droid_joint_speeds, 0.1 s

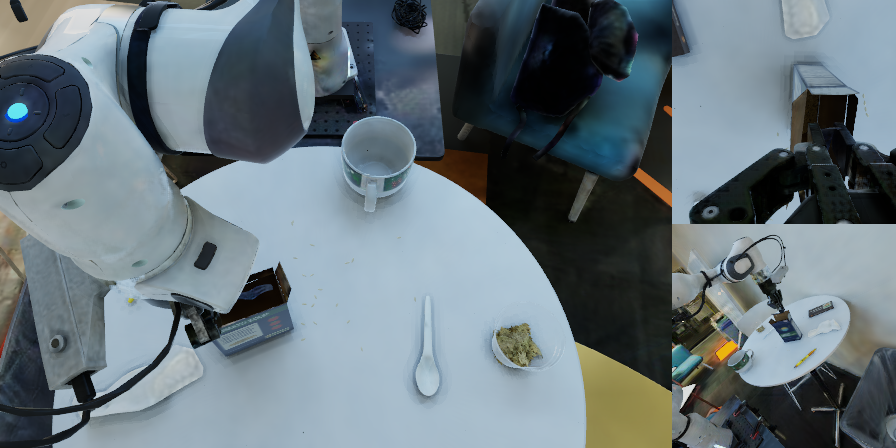R joints -26 20 20 -84 -5 102 -122, 649 -106 192, -2 2 -100, -91 -41 1, 13. Camera 814 39 725, -45 0 -89, 0 100 0

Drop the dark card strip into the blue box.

[0.00, 0.01, 0.00, -0.03, 0.01, 0.06, 0.01, 1.00]
